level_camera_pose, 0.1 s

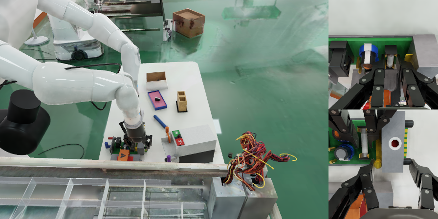R -114 838 725, 4 97 26, 100 -3 -4, 54. L -157 853 765, 0 85 -53, 100 -1 -2, 18. Camera 876, -1 64 77, 100 1 0
R472710431504597526600497496054 L461713441500585447600499498018

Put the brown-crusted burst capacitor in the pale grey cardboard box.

R472710431504597526600497497042 L461713441499585447600499498019
